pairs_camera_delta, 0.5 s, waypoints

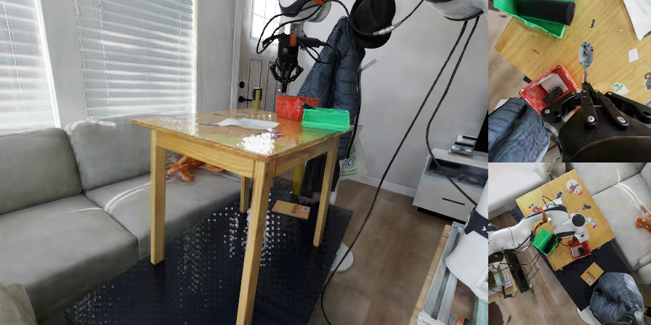R 150 -277 977, -7 95 30, -99 -2 -16, 7. Camera 146, 7 -95 -32

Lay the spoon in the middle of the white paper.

position x=-122 y=+74 z=-157 rotation rx=-2.9 ry=-32.8 rz=-14.3 grip=-7
